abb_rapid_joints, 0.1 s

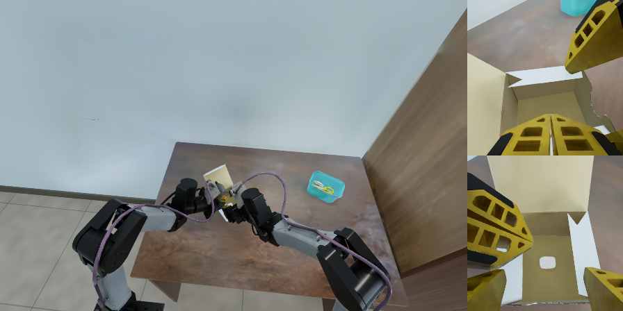R joints 42 105 58 11 1 0, 369 11 81, 61 51 -60, 64 -76 1, 64. L joints -23 107 46 32 32 16, 383 52 75, 48 -77 -42, -85 -52 0, 0. Camera -46 0 864, 64 3 -77, 8 -100 3
T_ROB_R: MoveAbsJ [41.8,105.3,57.5,10.8,1.3,0.5], vmax, fine, tool0;
T_ROB_R: g_MoveTo 63.7;
T_ROB_L: MoveAbsJ [-23.0,106.9,45.6,32.0,31.8,16.4], vmax, fine, tool0;
T_ROB_L: g_MoveTo 0.0;

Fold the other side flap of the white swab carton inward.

T_ROB_R: MoveAbsJ [41.5,105.4,57.6,10.4,0.5,0.3], vmax, fine, tool0;
T_ROB_R: g_MoveTo 63.0;
T_ROB_L: MoveAbsJ [-22.8,107.1,45.4,30.6,31.8,16.9], vmax, fine, tool0;
